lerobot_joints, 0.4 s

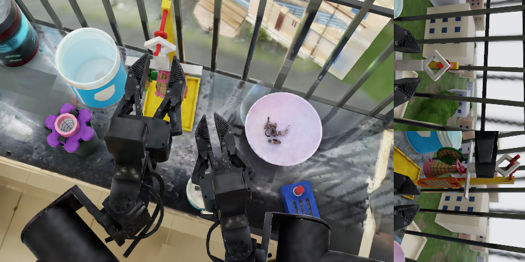R joints -5 -29 62 -116 -26 8 -68, 406 -43 135, 96 -5 -28, -4 -100 4, 15. L joints -12 39 -46 -126 36 15 36, 489 25 240, 92 -36 -16, -36 -93 1, 39. Camera 174 34 891, 28 -6 -96, -21 -98 0
{"right_j1.pos": -5.4, "right_j2.pos": -28.6, "right_j3.pos": 61.9, "right_j4.pos": -115.5, "right_j5.pos": -25.9, "right_j6.pos": 8.0, "right_j7.pos": -67.5, "right_grip.pos": 14, "left_j1.pos": -11.9, "left_j2.pos": 38.7, "left_j3.pos": -46.4, "left_j4.pos": -125.5, "left_j5.pos": 36.2, "left_j6.pos": 14.8, "left_j7.pos": 36.4, "left_grip.pos": 38}

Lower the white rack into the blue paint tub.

{"right_j1.pos": -5.4, "right_j2.pos": -28.6, "right_j3.pos": 61.9, "right_j4.pos": -115.5, "right_j5.pos": -25.9, "right_j6.pos": 8.0, "right_j7.pos": -67.5, "right_grip.pos": 14, "left_j1.pos": -12.5, "left_j2.pos": 36.5, "left_j3.pos": -45.5, "left_j4.pos": -123.5, "left_j5.pos": 35.5, "left_j6.pos": 15.8, "left_j7.pos": 34.9, "left_grip.pos": 39}
